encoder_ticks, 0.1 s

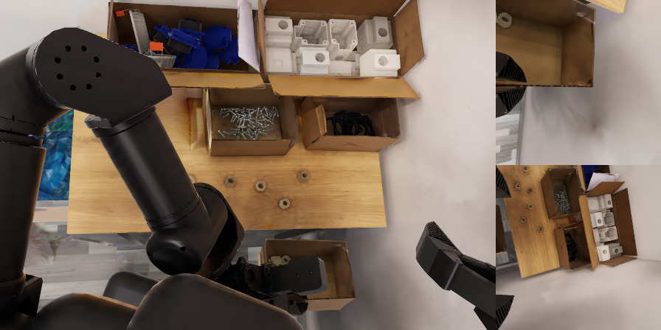R joints -43 -171 -3 -118 -170 68 8, 269 -224 438, 55 10 -83, 16 -99 -1, 94. L joints 72 171 57 -139 123 -6 38, 154 -178 56, 3 -68 -73, -91 -32 26, 4. Camera 143 50 865, 26 -7 -96, 30 -94 15
1554,98,2011,709,117,2822,2143,94,2864,3996,2693,462,3449,1981,2476,4

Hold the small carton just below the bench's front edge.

1554,98,2011,709,117,2822,2143,94,2937,3987,2688,487,3395,2009,2506,0
